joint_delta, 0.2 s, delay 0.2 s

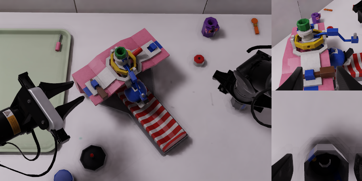R joints 15 109 -57 -26 37 67, 348 -258 44, 20 -15 -97, -53 -84 2, 64. L joints -1 81 -19 63 -53 -21, 282 138 196, 61 -73 -32, -79 -59 -15, 34. Camera -28 -8 864, 43 2 -90, 2 -100 -1

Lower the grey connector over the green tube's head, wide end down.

R499499510500487500500 L500500500500500500499
